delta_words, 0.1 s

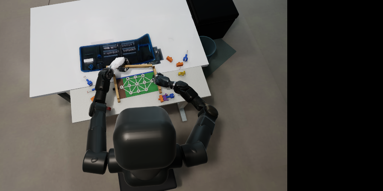R 86 1103 516, -22 64 73, -97 -6 -23, 35, tips -33 85 168, -36 142 179, -33 94 115, -52 95 113, -70 99 108. L -112 1080 575, 70 71 5, 11 -18 98, 13, tips 4 93 163, 5 132 174, 14 99 112, 32 102 111, 50 107 111. Camera 1151, -1 95 31, 100 1 0

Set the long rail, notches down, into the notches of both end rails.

R right 0 open 5t500501500i500500500 L right 6 up 4 near 17 tipaway 7 cw 5 tipright 3 close 13i500500500
